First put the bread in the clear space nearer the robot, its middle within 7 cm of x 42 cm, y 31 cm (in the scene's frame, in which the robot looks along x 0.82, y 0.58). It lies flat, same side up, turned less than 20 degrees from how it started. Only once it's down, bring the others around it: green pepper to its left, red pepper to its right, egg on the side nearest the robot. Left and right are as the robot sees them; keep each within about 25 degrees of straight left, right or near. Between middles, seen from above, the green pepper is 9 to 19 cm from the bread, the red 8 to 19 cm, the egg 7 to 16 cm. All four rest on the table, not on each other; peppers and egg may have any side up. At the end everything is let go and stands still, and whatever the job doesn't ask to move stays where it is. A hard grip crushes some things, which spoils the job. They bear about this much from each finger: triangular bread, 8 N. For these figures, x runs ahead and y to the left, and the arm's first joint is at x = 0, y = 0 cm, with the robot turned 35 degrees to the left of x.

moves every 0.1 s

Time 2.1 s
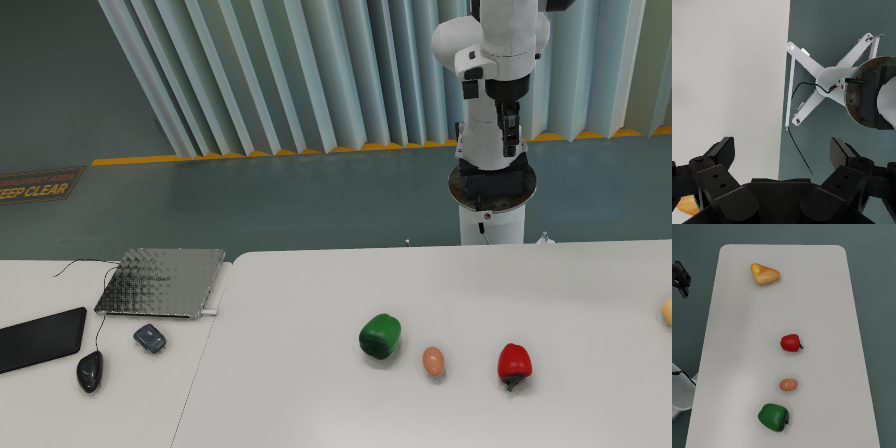C544 R546686472500600502507498600085e556603589

R511507493500498500488
R522514485500497500488
R526517482499496500492
R533523478500496499500
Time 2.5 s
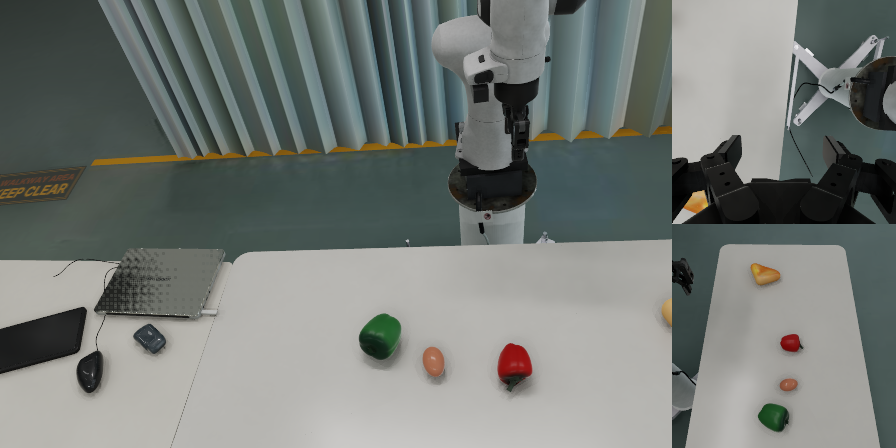C544 R551688470499600501503499600073e556602587

R536526476500496499500
R539528474500496499500
R530522481501497499500
R531521480501497498500
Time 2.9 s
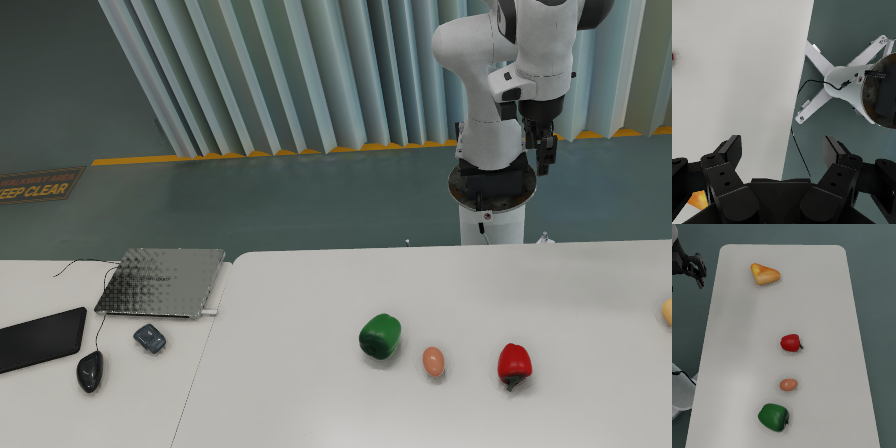C544 R560695464498600501497499600073e556599579

R533521477501496498500
R538523473500495498500
R541526472500493499500
R543527471501493499500
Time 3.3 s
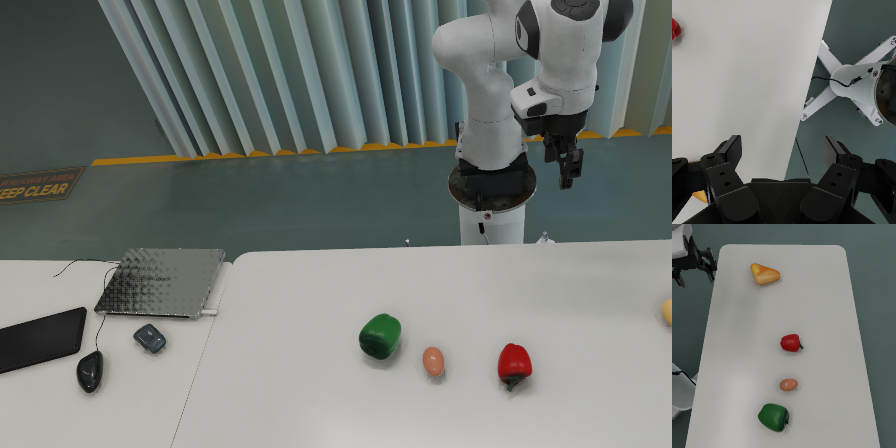C544 R569700458498600500489500599073e556597570

R543528471501493498500
R532521477501496498500
R531521477501495498500
R533522476501494498500
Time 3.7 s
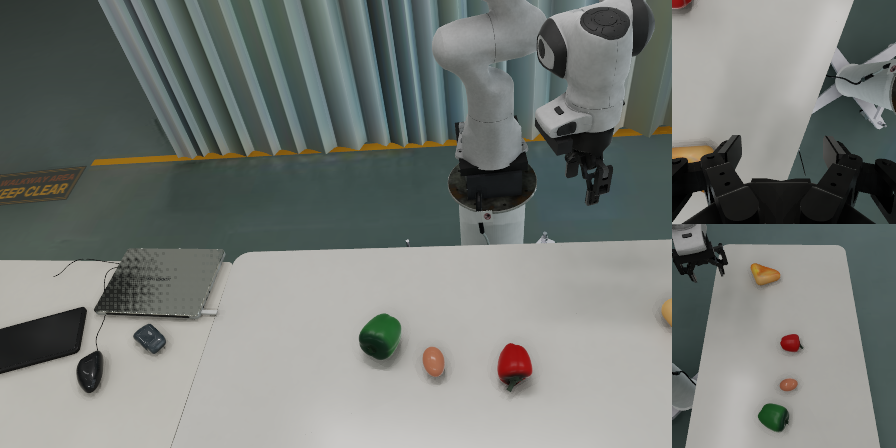C544 R578706452499600500482500598073e557595559

R538524473501493499500
R530520479501494499500
R531522478501493499500
R531523476501493500500
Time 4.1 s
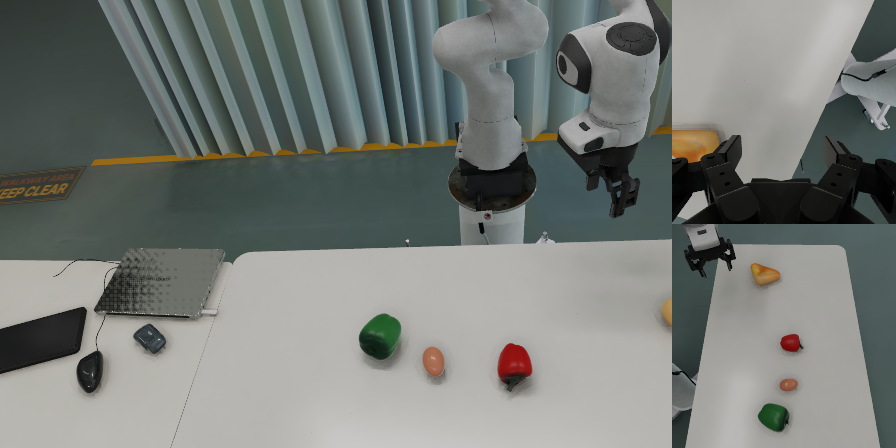C544 R587711447500600500476500597073e558595549

R535525473500491500500
R527521478500492500500
R528523476500492500500
R529524475500491501500
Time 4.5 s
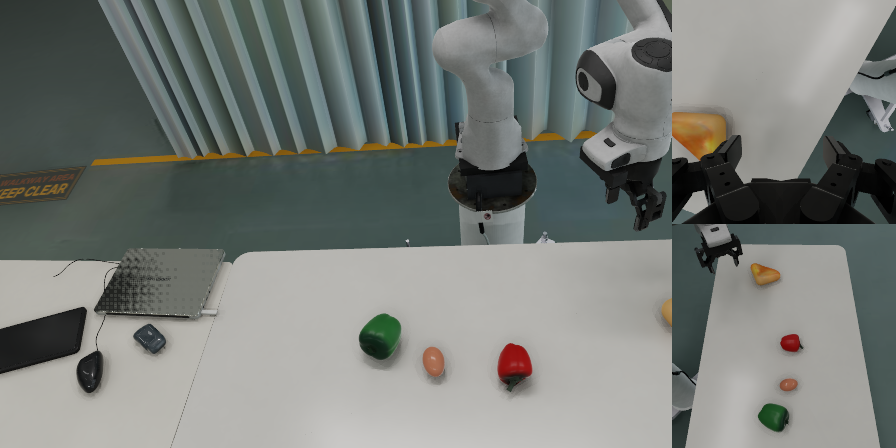C544 R595716441501600500469500595073e560597539

R533526472500490501500
R538528470500489501500
R540530469501490501500
R540531468501490501500
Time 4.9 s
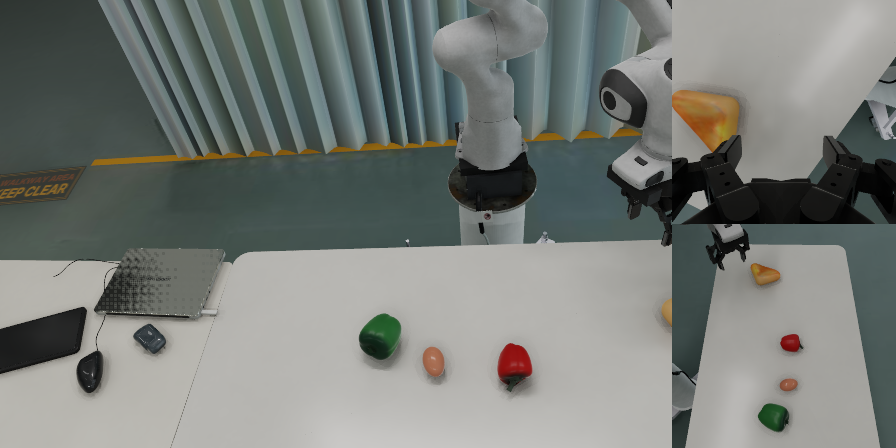C544 R605722435500600500459500591073e563600528

R529524474500493500500
R529524474500494500500
R530524473500494500500
R532525473499493501500
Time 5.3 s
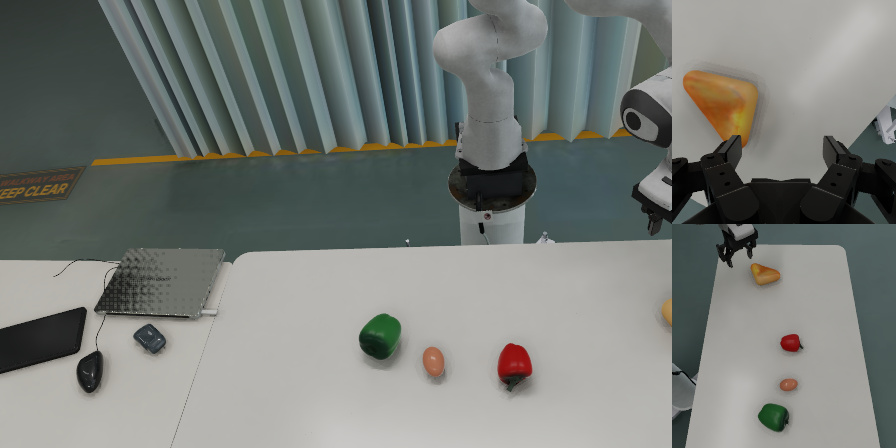C544 R614728429500600501453499588073e565604518

R528522477499495501500
R526521479500496501500
R522519481
R520517482499498501500
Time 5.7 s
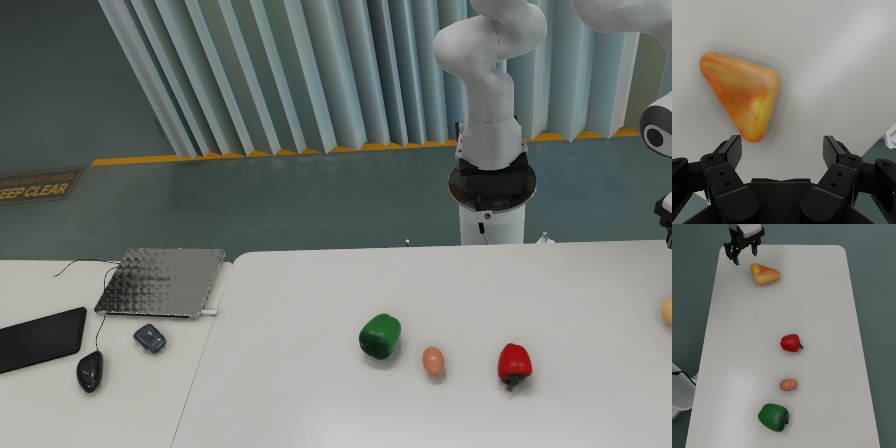C544 R621733424501600501449500586073e568609511

R517515484
R514513486
R512512488500500501500
R510511489
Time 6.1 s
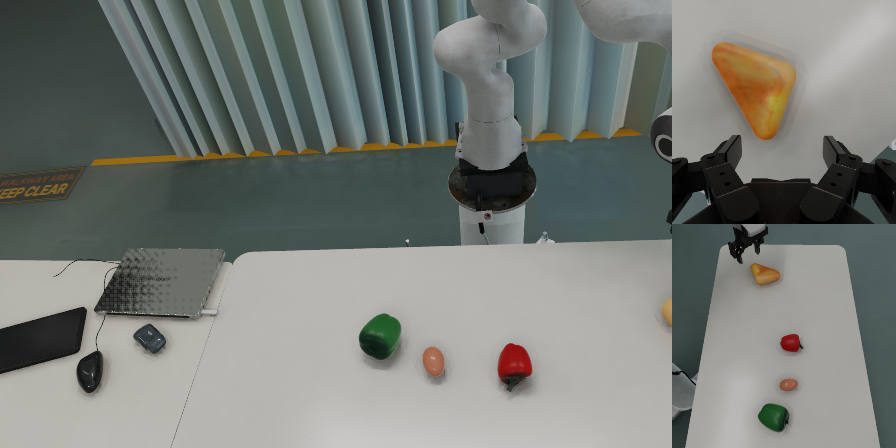C544 R625735421501600501447500585073e570612507

R509510490500500501500
R509510491
R509510492500499502500
R506508494
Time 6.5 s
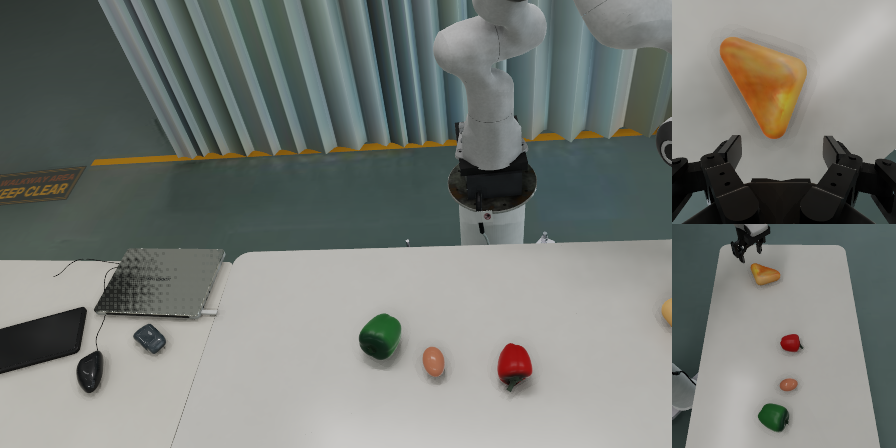C544 R627737420502600501446500584073e571613505

R504507495
R501506497
R500505497
R500504498
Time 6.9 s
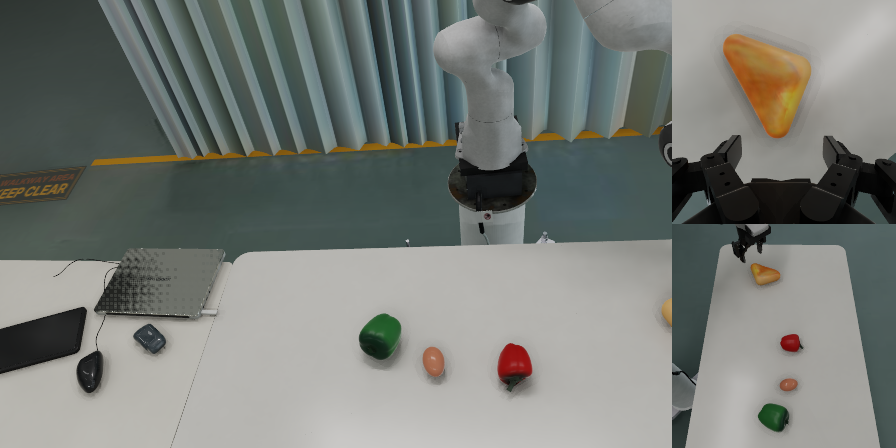C544 R628737419502600500446501584073e571614504

R500504498
R500504499
R500503500
hold
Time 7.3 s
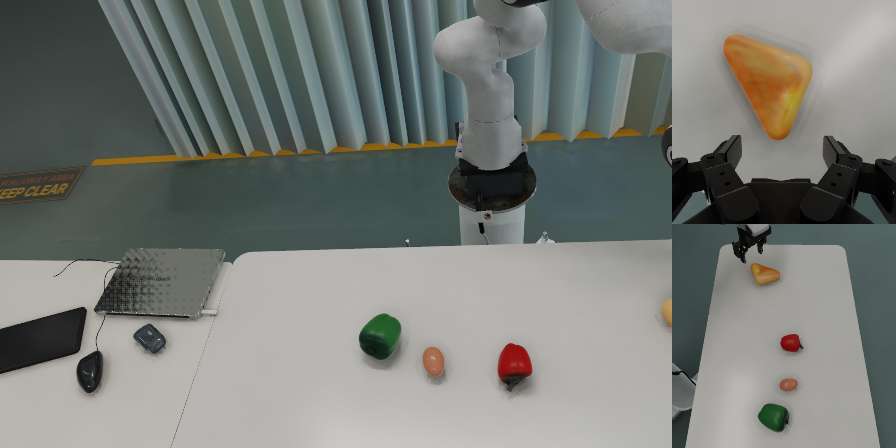C544 R628738419500600501446500584073e572615503

hold
hold
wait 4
R504512494500501500500
R509525488
